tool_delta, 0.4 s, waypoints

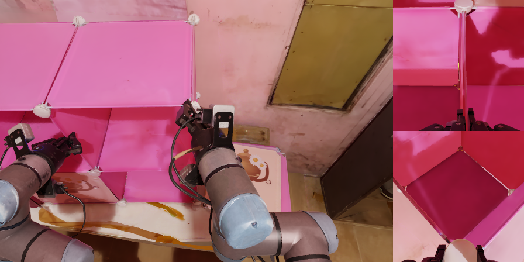R -7 461 357, -27 26 93, -71 -71 -1, 38. L -366 607 365, -1 57 82, -100 0 -1, 6. Camera 1187, 0 84 54, 100 0 0

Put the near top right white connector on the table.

R505501490500500500462 L500500500500500500494
